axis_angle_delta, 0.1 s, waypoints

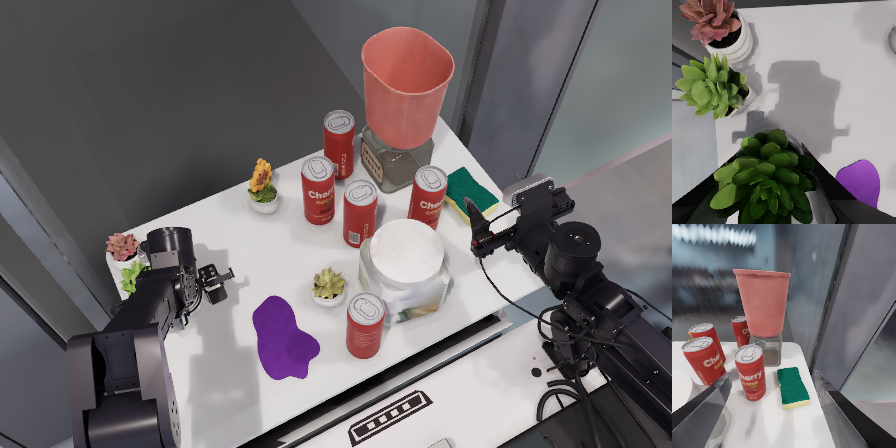R 244 -304 186, 99 -7 -14, -6 -100 6, 87. L 376 197 53, 40 0 -92, -4 -100 -1, 61. Camera -153 191 1035, 47 -25 -85, -47 -88 0

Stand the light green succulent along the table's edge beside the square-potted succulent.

left position: -0.2 2.5 -1.0; rotation: 0.07 0.22 -0.97 1.0; gripper: 2.0
